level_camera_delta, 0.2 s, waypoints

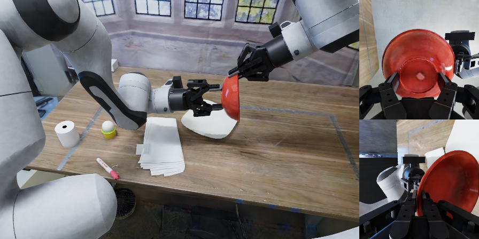R 161 375 607, -78 62 13, 61 79 -10, 7. L 123 460 606, 97 -20 -17, -19 -98 2, 64. Camera 703, 0 67 74, 100 0 0

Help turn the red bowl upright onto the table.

R500503499499500497493 L501502498499500497460
